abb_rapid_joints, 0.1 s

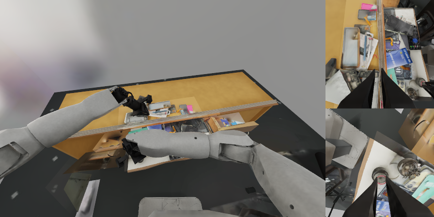R joints -52 -9 90 93 32 -51 83, 359 200 38, -2 2 -100, 82 57 0, 20. L joints 57 55 -73 -95 30 30 51, 587 154 159, 8 -57 -82, -99 -14 0, 15. Torso joints -343. Base. Camera 160 59 727, 63 0 -77, 0 -100 0
T_ROB_R: MoveAbsJ [-51.8,-8.7,90.4,93.2,31.9,-50.6,82.5], vmax, fine, tool0;
T_ROB_R: g_MoveTo 19.5;
T_ROB_L: MoveAbsJ [57.1,55.5,-73.3,-95.4,30.3,29.8,51.3], vmax, fine, tool0;
T_ROB_L: g_MoveTo 14.8;
Set_torso [-343.1];
Set_base [0.0,0.0,0.0];

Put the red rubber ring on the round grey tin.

T_ROB_R: MoveAbsJ [-51.6,-8.7,90.4,93.0,31.9,-50.5,82.4], vmax, fine, tool0;
T_ROB_R: g_MoveTo 15.0;
T_ROB_L: g_MoveTo 14.4;
